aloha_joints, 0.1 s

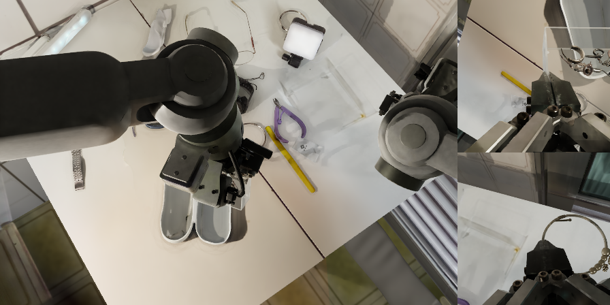R joints 55 27 -95 115 145 3 71, 543 -344 137, 55 -31 -78, -50 -87 -1, 3. L joints -45 -68 72 -101 -1 -38 62, 403 -63 141, -1 -25 -97, 38 89 -23, 2. Camera 159 -20 841, 38 -2 -92, 1 -100 3
[-0.791, -1.192, 1.260, -1.761, -0.018, -0.658, 1.085, 0.02, 0.966, 0.475, -1.665, 2.008, 2.530, 0.045, 1.232, 0.03]

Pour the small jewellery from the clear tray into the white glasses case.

[-0.769, -1.129, 1.238, -1.830, 0.093, -0.778, 1.032, 0.00, 0.966, 0.475, -1.665, 2.008, 2.530, 0.045, 1.232, 0.00]
